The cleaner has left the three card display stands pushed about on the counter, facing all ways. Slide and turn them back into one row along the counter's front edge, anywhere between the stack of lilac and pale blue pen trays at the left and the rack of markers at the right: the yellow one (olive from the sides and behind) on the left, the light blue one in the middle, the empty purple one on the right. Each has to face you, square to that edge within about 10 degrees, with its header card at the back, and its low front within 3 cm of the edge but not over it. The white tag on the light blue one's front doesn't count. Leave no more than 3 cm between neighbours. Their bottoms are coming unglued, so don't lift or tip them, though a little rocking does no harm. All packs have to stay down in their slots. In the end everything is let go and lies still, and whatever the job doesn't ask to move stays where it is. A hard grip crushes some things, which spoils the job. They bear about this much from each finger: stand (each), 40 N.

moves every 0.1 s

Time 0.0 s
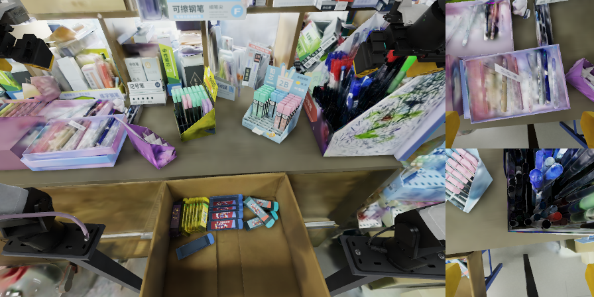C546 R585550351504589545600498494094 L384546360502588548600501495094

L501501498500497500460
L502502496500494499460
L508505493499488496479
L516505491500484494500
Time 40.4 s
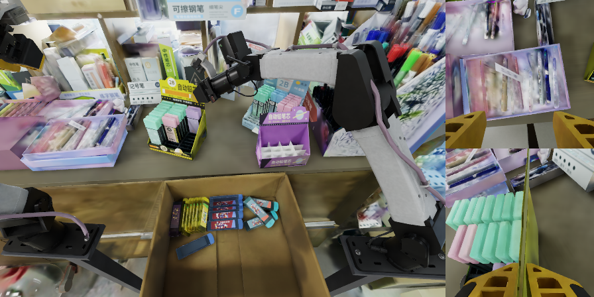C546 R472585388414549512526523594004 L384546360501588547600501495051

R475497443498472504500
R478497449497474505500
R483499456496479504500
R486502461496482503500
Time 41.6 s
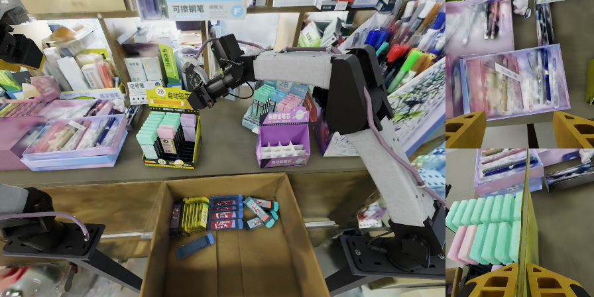C546 R467585378412548494506522597004 L384546360501588547600501495051

R496496485497492503500
R496496487497493503500
R497496489498495502500
R497496492499497501500
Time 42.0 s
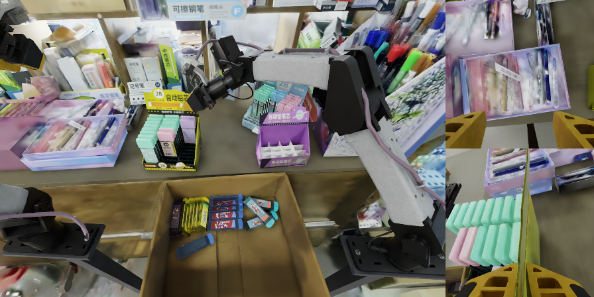C546 R466585375412546488500525597004 L384546360501588547600501495051

R498496495
R498496497
R498496498
R499496499
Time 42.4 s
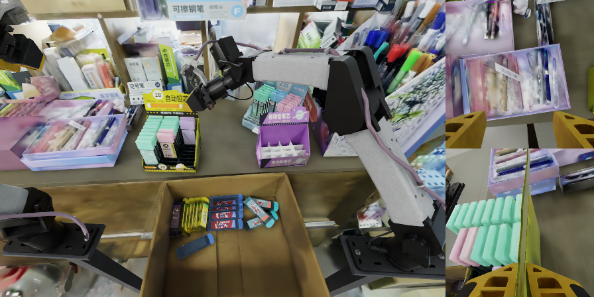C546 R466585374412545487499526597004 L384546360501588547600501495051

R499496500
R499497501
R500497501
R500497501
R500497502
R500497502
R500497502
R500498502
R501498502
R501498502
R501498502
R501494502501500501500
R500489503502499502500
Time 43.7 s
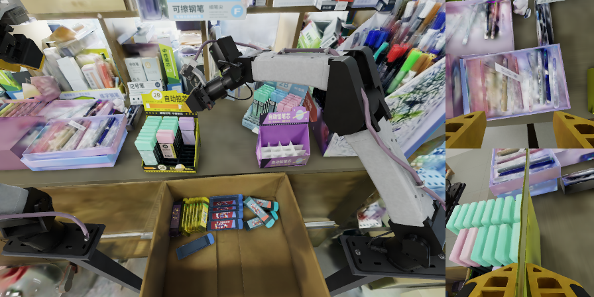C546 R465585374412546486498526597004 L384546360501588547600501495051

R501490505502497501500
R502492508501495501500
R502498512501494502500
R502503514501494502500
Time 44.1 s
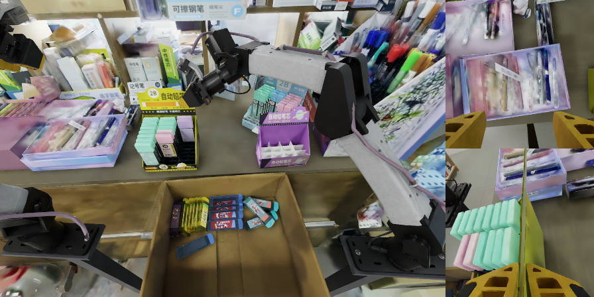C546 R464581374413546483494525597004 L384546360501588547600501495051

R503505512501495502500
R504505512501497503500
R501509505499497502500
R498514497497497500500
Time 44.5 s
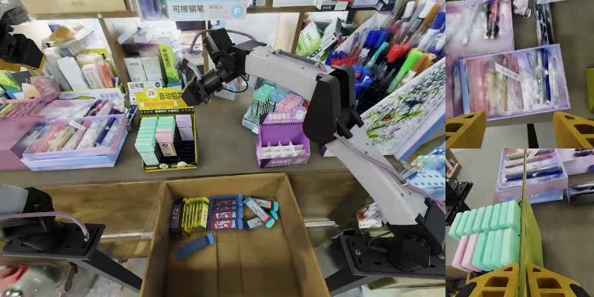C546 R462581375413545481490523597004 L384546360501588547600501495051

R500514498497497500500
R502513500497498499500
R502513500497498499500
R502513500496498500500
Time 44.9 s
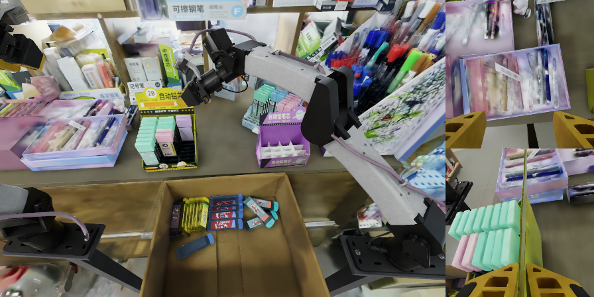C546 R462581375413545480490522597004 L384546360501588547600501495051

R502513500496499500500
R502513500496499499500
R503513499496499499500
R503510499497499499500
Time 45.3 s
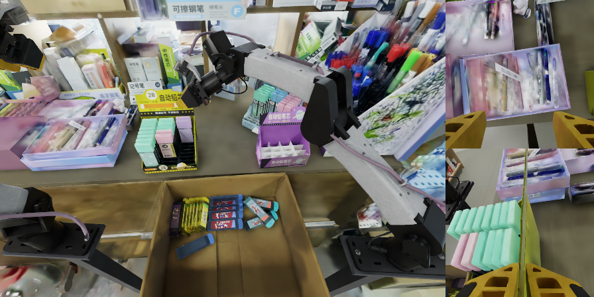C546 R462583375413545479489523597004 L384546360501588547600501495051

R503508500497499499500
R502504501
R502502502
R501502502
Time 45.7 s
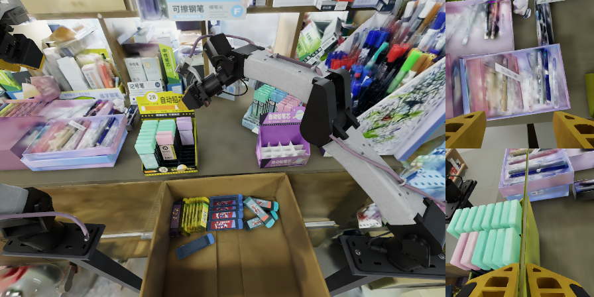C546 R462584374413544477488526596004 L384546360501588547600501495051

R501502502
R501502502
R501502502
R500502502
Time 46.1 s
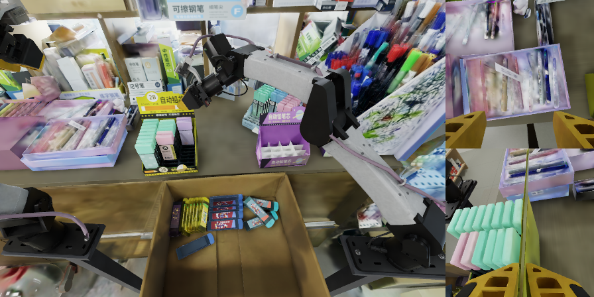C546 R462584374413544477487526596004 L384546360501588547600501495051

R500502501
R500502501
R500502502
R500502501
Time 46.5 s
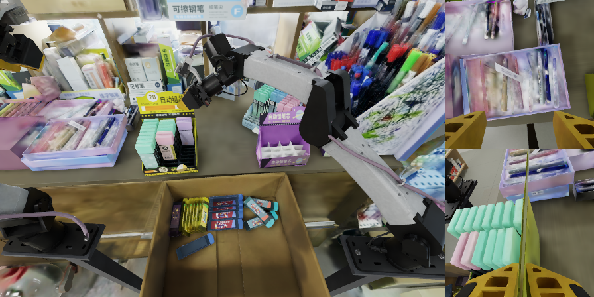C546 R462584374413544477487526596004 L384546360501588547600501495051

R500502501
R500502501
R501502501
R500502501
R500502501
R501500500500501499540
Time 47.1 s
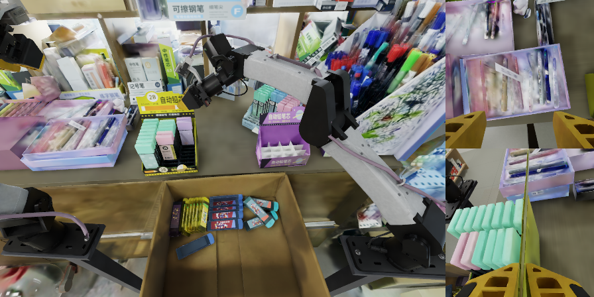C546 R462584374414544476487526596013 L384546360501588547600501495051

R502498499500501499540
R504494499500500500529
R506485499501500502510
R516476500502499502505
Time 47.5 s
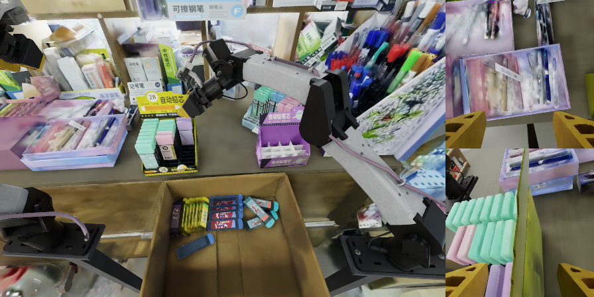C546 R463588373415546474487529595052 L384546360501588547600501495051

R527469502503499502500
R545453510505502502500
R558442517506504502500
R568441521507509498500
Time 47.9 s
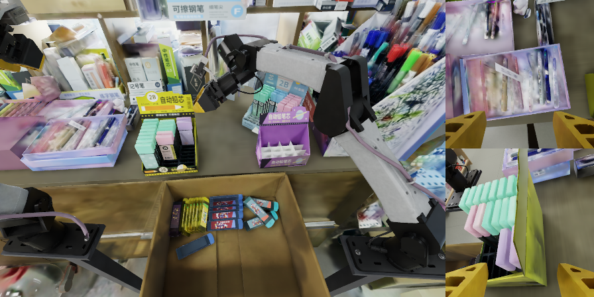C546 R477583376416548475490533594052 L384546360501588547600501495051

R571448522507513494500
R572457519507516490500
R573463519507517489500
R574467519508518488500
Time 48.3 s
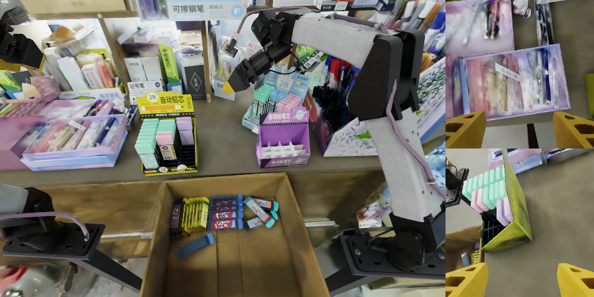C546 R500573382418555487507532594052 L384546360501588547600501495051

R576469519509519488500
R577471518510519488500
R578472517511519487500
R578474517511520488500
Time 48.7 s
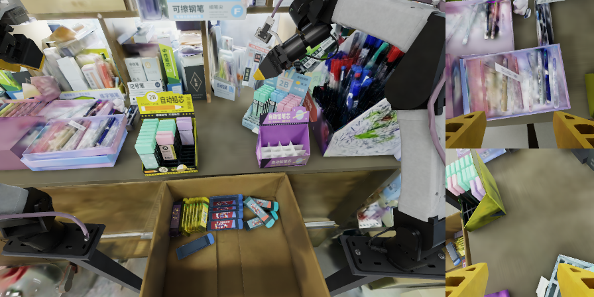C546 R521567388422563504526526593052 L384546360501588547600501495051

R577476517510521488500
R576484519507522491500
R574491521503522493500
R567503521499520497500
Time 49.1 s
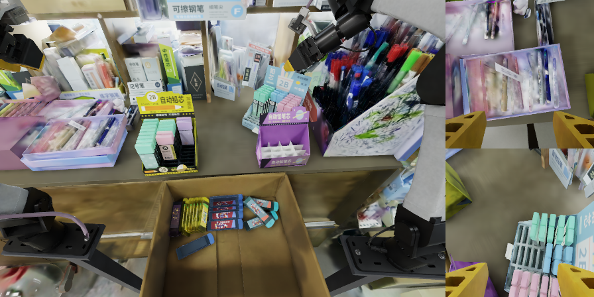C546 R548564396431568524549519585052 L384546360501588547600501495051

R560511521495519500500
R545511516494515502500
R533510513495512503500
R519506510497507503500
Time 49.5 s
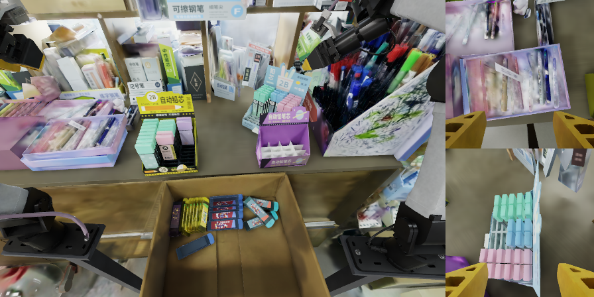C546 R563567402434568532560522577052 L384546360501588547600501495051

R511500506499504501500
R506497504
R504494503
R503494503
R503494503
R504494503
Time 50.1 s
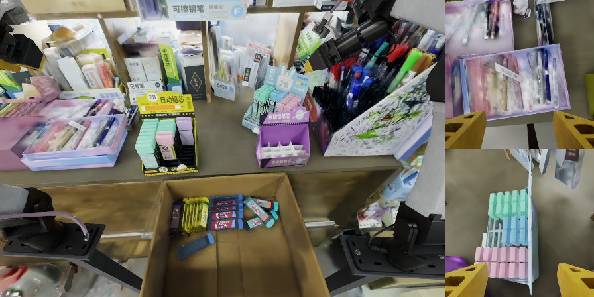C546 R564568402434568532561523576052 L384546360501588547600501495051

R504494503
R503495502
R503498501
hold
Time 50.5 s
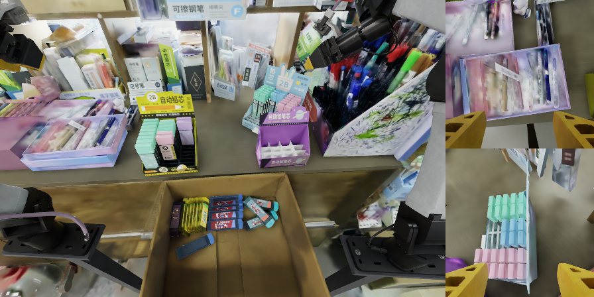C546 R564567403435568533562522576052 L384546360501588547600501495051

hold
hold
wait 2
R495499500
R490497500502499499500
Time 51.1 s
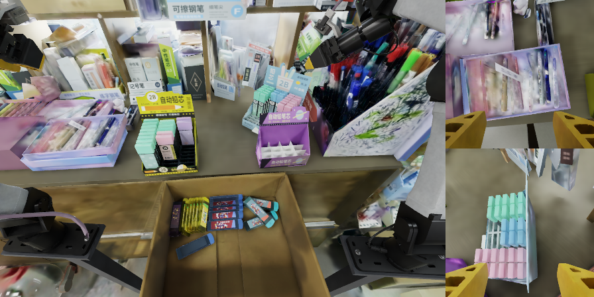C546 R565567403435568533562523575052 L384546360501588547600501495051

R487507503
R486516507502500498500
R482529505
R481536502497499498500
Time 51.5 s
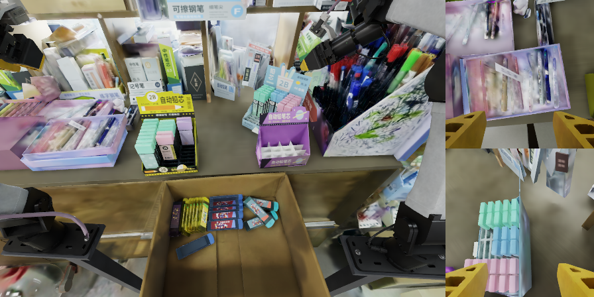C546 R562570407435567537563519575052 L384546360501588547600501495051

R481536500496499498500
R481535499496499498500
R482533497496499498500
R484530496496499499500
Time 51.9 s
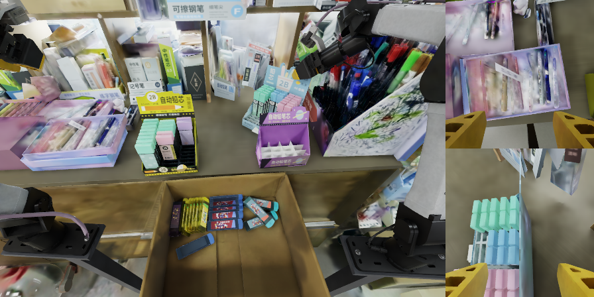C546 R558577408436567536563519575052 L384546360501588547600501495051

R492522496496500500500
R499517497496501500500
R500513497497500500500
R499512497
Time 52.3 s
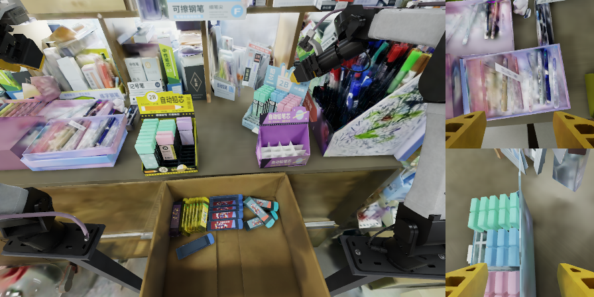C546 R557580407436568535563521575052 L384546360501588547600501495051

R497511497
R497511497
R497511496
R497509497
R498505498
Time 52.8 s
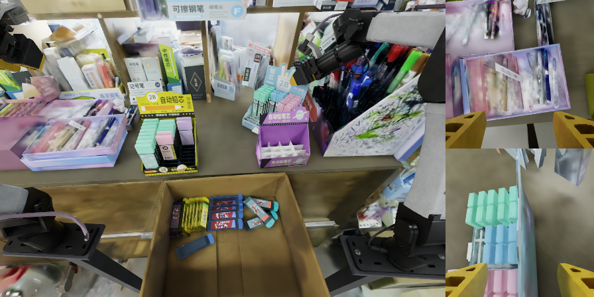C546 R557582407436569534563523574052 L384546360501588547600501495051

hold
hold
hold
hold
hold
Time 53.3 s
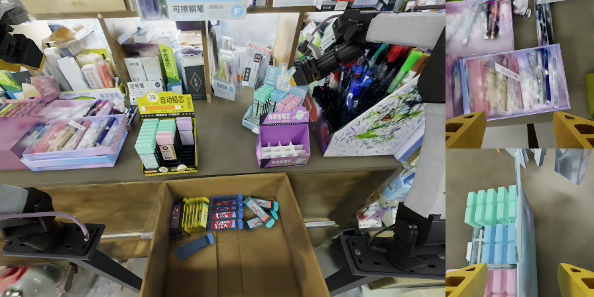C546 R557583407436569534563523574052 L384546360501588547600501495051

R500500500500500500460
R500500500500500500460
R500499500500500500474
R500500500500500500493
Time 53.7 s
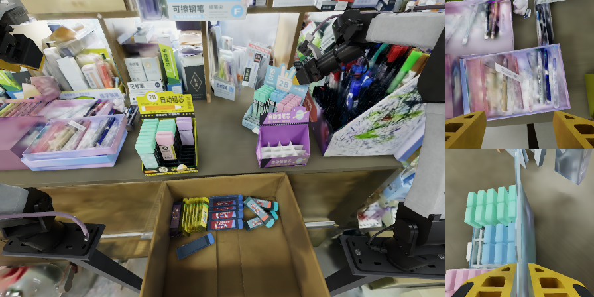C546 R557583407436569534563523574005 L384546360501588547600501495051

hold
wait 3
R500492500502501500500
R501486500504503500500
R501485499504507500500
